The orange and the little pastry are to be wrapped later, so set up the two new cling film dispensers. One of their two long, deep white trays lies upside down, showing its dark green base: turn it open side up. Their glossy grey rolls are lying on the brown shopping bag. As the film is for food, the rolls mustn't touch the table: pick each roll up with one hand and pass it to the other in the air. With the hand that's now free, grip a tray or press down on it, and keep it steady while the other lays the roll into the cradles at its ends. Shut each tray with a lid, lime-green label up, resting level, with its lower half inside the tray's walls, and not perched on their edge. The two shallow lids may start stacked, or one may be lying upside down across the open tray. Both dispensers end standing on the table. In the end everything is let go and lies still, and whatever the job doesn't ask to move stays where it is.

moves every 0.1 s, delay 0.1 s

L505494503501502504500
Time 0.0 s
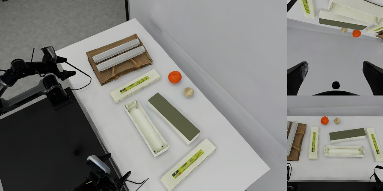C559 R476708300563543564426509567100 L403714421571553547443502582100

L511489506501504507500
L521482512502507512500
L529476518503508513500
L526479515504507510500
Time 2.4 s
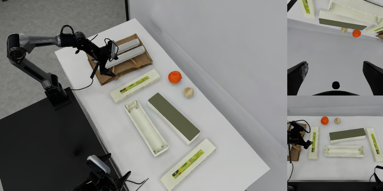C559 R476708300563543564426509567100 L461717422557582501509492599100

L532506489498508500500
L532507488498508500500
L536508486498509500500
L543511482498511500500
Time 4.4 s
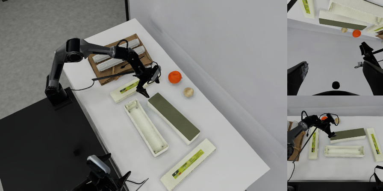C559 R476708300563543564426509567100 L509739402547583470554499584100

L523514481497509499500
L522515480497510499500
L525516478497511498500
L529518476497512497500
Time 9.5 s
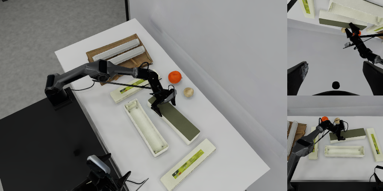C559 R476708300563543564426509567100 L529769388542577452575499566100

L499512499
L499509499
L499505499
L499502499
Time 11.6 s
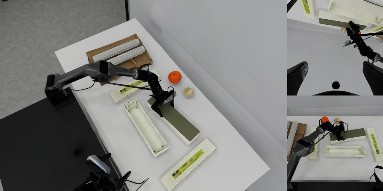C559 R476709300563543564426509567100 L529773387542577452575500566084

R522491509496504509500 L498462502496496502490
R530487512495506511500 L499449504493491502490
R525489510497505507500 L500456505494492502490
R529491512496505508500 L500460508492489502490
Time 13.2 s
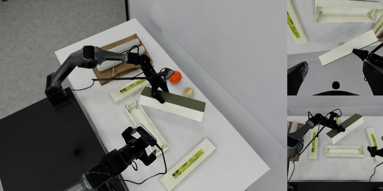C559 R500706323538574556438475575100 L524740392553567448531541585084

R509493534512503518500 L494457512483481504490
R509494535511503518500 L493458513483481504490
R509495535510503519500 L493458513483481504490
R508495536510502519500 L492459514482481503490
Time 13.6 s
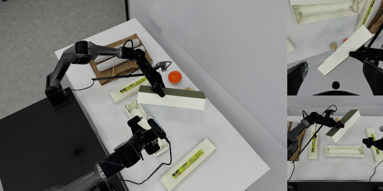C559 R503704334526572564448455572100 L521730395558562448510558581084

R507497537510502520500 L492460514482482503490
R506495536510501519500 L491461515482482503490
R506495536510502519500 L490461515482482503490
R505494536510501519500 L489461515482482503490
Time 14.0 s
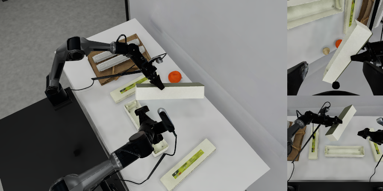C559 R506703345514570570461439568100 L518720398564557449491572569084

R505494536510501519500 L488461514482483503490
R505494536510501519500 L487462514482483503490
R505493536510501519500 L486463514481483503490
R506493536510501519500 L486464514481483502490
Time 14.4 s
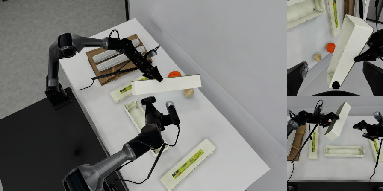C559 R508701356503563577476425562100 L513711401570551451475583550084

R506493536511501520500 L485465514481483502490
R506493537511501520500 L484466514481484502490
R506493537511501519500 L484466513481484502490
R506492537510501519500 L483468513480485502490
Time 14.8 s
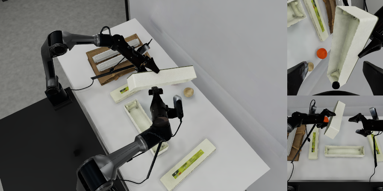C559 R510699368493554584493416553100 L508703404576546454463589527084

R506492536510501519500 L482469513480485502490
R505492534510501519500 L482470512480485502490
R504493533511500519500 L482471512480485502490
R504492532511500520500 L483474512482487501490
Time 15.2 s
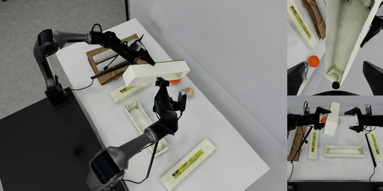C559 R513697379487543589512411544100 L502697407581540458456590501084

R504492531511500520500 L484476511483488500490
R504492529510500519500 L487479509486491500490
R503493528510499518500 L490482508489492499490
R502494519507499513500 L494485506494495499490
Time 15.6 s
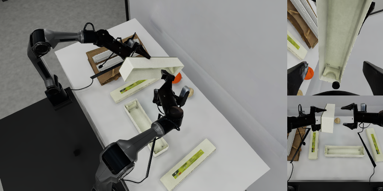C559 R515695389481530594531411534100 L497692410585536461454587480084

R500495517506499510500 L497488505497497498490
R499496516505499508500 L499489504499498498490
R499497516504499507500 L499490504
R499498514504499506500 L499490504
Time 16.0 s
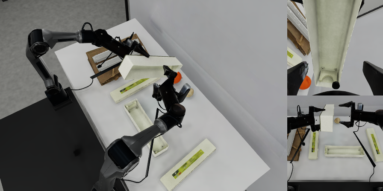C559 R515694394479522595540413529100 L497691410586535462455585475084

R500499512503499504500 L499490504
R500499511502500503500 L499490504
R499500511 L499490504
R499500511 L499490504
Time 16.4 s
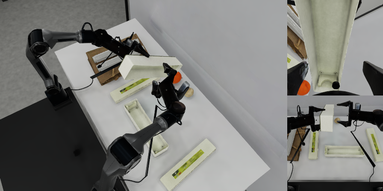C559 R514694398477520595543414528100 L497691410586535462454585475084

R500501510 L499490503
R502500507 L499491502
R502500504 L500493502
R503500503 L500495502
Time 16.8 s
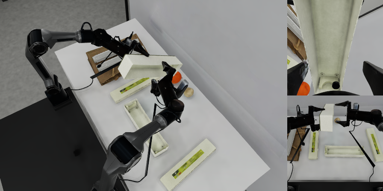C559 R514695400477520595543414528100 L496690410586534463455586474084

R503500503 L500495502
R502499503 L500495502
R502499503 L501495501
R502499502 L501495501
R502499502 L500495501
R502499502 L500495502
R502499502 L501495501
R502499502 L500495501
R502500502 L500495501
R502500502 L501495502
L501495501
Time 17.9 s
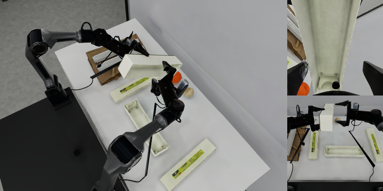C559 R514694400478519596544414527100 L496690411586534463455586474084

L500495501
L500495501
L501495502
R500507505499500502500 L501495502
R499514510498500503500 L500495502
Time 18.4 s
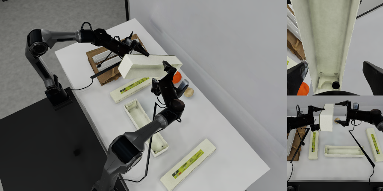C559 R514695401478519596544414527100 L496690411586534463455586474084

R499512509498500503500 L500495501
R498509512 L501495501
R497505513 L501495501
R497503513 L500495501
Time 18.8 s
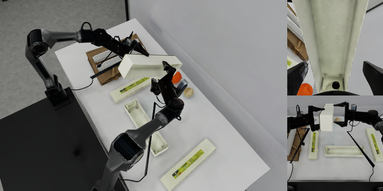C559 R514698404477520595546416529100 L496690411586534463455586474084

R496503512 L500495501
R498502509 L501495502
R498502508 L501495502
R499501507 L500495501
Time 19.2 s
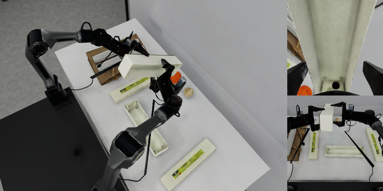C559 R513700408477520595546416529100 L496690411586534463455586474084

R498501508 L500495501
R498501508 L501495501
R498501506 L501495502
R499501503 L500495502
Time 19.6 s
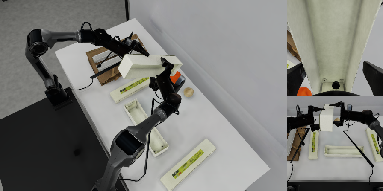C559 R512700410477520595546416529100 L496690411586534463455586474084

L500495501
L501495501
L501495501
L501495501
L500495502
L500495502
L501496501
L501496501
L500495501
L500495501
L501496501
R500500500500500501460 L501496501
R500499500500500501460 L500495501
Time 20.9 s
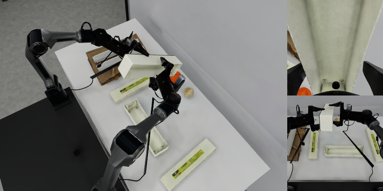C559 R512700411477520595547416529093 L496690411587534463456586474084

R500499500500500501460 L500496500
R500498500500500500460 L500498500
R500498500500500500460 L500498500
R500498499500500500460 L500498500
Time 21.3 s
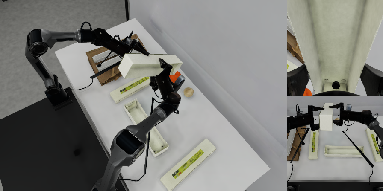C559 R512701411477520595547416529082 L496690411587533464456586474084

L500499500
L499501499500501500490
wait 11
L500501499500500500517
L500501500500500500517
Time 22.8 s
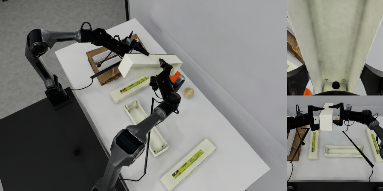C559 R512701411477520595546416529082 L496690411587533463456586474085

L500500500500500500514
hold
R499498501 L500502500
L500502500
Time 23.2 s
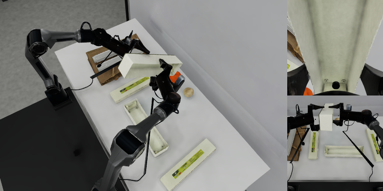C559 R512701411477521595547417530082 L496689411587533463457587475099

L500502500
R497503499500498496490 L493500503
R493507497500496492490 L487498506
R487514494499492487490 L477495509
R482519492498489483490 L471494511
R477526490497486480490 L469495516504500502500
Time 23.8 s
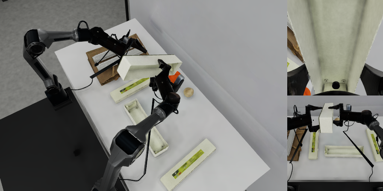C559 R511702410475522594539413531082 L492688413587533463456586474099

R475530488496485478490 L469500519507501502500
R474526487497485479490 L475515518511504504500
R473522487498484479490 L480526517513505505500
R472522487498484480490 L484531516515506505500
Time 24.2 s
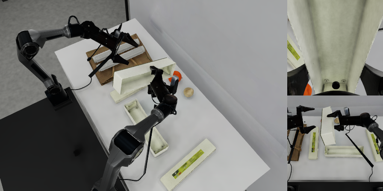C559 R504712406468533589514409539082 L483687419587536465456588481099

R471523486498484480490 L485532516516507505500
R470525486498484480490 L486533516516507505500
R470526486498483480490 L486535517516507506500
R471526486497484480490 L485538520515507507500
